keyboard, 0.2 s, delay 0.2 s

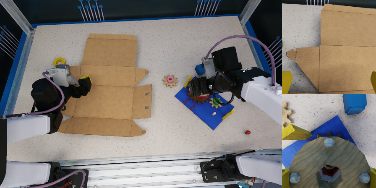R 245 617 322, -8 91 41, 98 0 20, 80. L -276 614 365, 18 37 91, 98 -14 -14, 93. Camera 696, -1 91 42, 100 1 0

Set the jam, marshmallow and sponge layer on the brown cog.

R> f4 w1 x6
